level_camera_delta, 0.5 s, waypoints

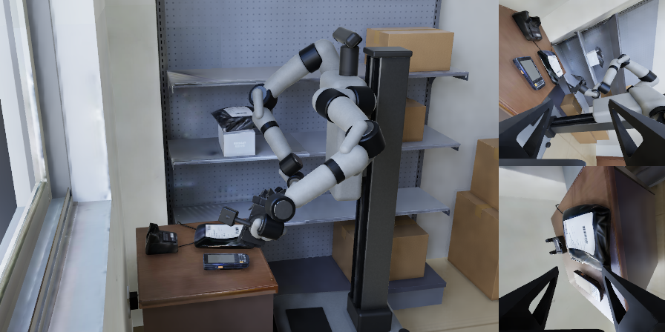R 29 826 1759, -78 61 12, 60 79 -11, 71. L 11 664 1414, -17 14 98, 34 -92 19, 89. Camera 935, 0 34 94, 100 0 0

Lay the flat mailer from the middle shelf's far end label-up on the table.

R504501501501501499501 L500500500500500500501
